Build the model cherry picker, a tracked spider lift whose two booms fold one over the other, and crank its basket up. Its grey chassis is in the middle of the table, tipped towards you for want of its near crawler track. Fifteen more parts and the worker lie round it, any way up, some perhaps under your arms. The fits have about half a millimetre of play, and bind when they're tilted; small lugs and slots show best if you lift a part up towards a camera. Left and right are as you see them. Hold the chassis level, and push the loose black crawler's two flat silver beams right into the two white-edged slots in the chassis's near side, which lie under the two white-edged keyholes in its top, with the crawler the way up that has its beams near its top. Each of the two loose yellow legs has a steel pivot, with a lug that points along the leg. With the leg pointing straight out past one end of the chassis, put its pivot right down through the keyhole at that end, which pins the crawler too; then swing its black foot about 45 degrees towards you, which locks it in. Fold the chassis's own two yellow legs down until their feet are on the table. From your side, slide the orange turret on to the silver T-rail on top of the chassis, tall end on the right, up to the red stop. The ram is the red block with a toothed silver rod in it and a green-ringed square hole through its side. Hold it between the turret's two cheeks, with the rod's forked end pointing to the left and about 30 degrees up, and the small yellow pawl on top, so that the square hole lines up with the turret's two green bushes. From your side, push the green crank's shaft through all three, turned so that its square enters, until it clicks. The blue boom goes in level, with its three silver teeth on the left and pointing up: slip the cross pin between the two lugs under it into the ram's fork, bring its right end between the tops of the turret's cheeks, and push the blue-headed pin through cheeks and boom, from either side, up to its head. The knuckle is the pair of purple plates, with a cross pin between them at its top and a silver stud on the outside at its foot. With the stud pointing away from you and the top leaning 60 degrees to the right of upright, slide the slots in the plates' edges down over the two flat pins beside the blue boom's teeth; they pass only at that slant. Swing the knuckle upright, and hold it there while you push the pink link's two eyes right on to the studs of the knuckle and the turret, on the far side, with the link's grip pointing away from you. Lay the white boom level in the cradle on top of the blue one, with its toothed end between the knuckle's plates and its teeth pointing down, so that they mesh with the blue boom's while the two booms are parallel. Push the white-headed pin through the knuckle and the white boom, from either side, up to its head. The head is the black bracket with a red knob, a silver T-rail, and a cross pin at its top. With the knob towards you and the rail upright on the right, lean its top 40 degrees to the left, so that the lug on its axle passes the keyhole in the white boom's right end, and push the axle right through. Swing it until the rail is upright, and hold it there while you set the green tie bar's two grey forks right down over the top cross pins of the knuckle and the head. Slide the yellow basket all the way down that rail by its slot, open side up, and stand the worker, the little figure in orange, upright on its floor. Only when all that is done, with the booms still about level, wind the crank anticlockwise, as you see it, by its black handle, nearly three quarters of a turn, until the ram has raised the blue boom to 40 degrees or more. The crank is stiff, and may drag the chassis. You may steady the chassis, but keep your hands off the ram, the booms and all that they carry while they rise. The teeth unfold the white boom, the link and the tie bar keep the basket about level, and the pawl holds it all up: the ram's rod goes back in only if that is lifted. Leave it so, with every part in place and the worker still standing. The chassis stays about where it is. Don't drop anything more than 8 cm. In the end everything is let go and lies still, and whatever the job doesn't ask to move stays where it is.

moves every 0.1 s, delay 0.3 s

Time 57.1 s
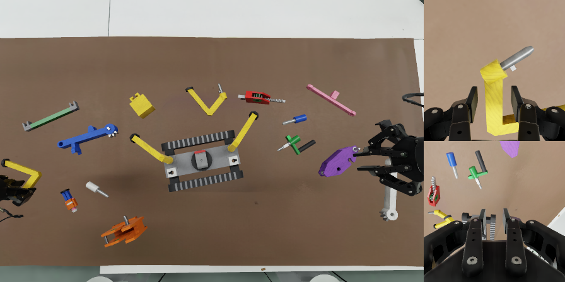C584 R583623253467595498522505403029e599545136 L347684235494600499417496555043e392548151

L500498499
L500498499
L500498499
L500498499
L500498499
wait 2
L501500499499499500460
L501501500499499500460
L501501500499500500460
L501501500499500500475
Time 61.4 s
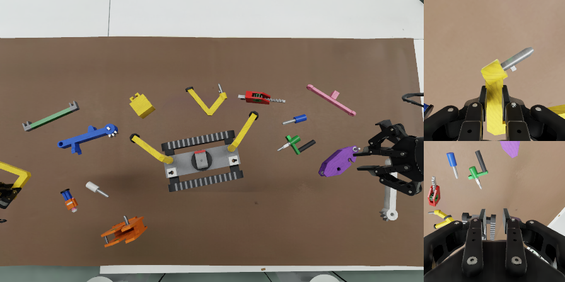C584 R583623253467595498523506403029e599545136 L348673234495600498417497555020e399547143

R475480506504486510500 L536484502502503495490
R471477507505485511500 L541484501502504495490
R476481506503488510500 L532488499502504497490
R475481507503487509500 L533488498502505497490
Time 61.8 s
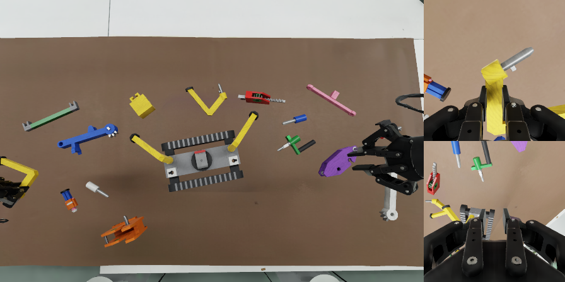C584 R578621253463593498534512407029e599545136 L358669236503600500417503556020e401547141

R472481508503486510500 L535488498503505497490
R468479509504485510500 L541488498503506497490
R473482510503487509500 L533490497503505498490
R472483511502487509500 L534490496503506498490
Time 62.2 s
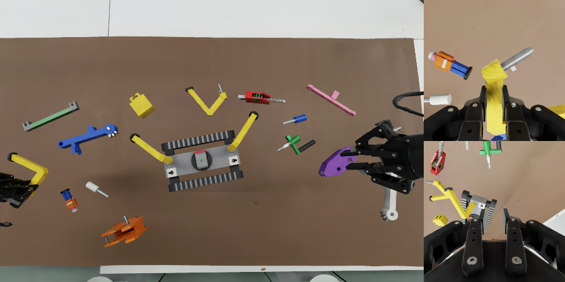C584 R571616254458591499544519412029e599545136 L370664238509600501420506560020e404547136

R469483512502486510500 L536489496503506498490
R465482513503484511500 L540488497503507497490
R470485512502486509500 L532491497502506498490
R469485512502486509500 L533491497502506498490
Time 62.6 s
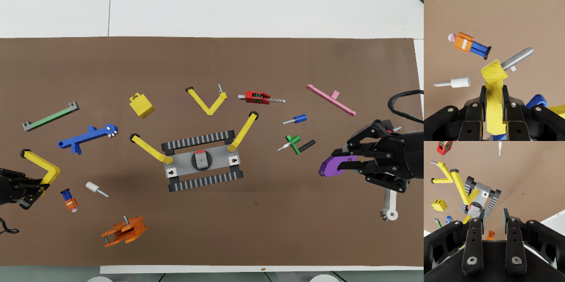C584 R563611254453588498552526419029e599545136 L381660238513599504425508566020e406547131

R466484512502485509500 L534491498502506498490
R462482512503484510500 L539489499503507497490
R468485511502486509500 L531491499502506498490
R467486511502486510500 L532489499502506498490
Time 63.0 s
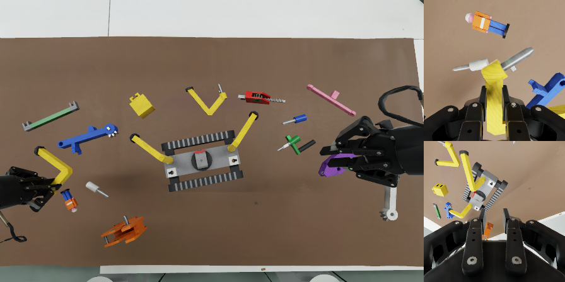C584 R555607255449586496560532427029e599545139 L393655239518598505430509571020e408548126

R466486510502485510500 L534488500502507497490
R462485510503484511500 L539486502502507496490
R468488510502486509500 L531489503502506497490
R466489510501486509500 L532489503501506497490
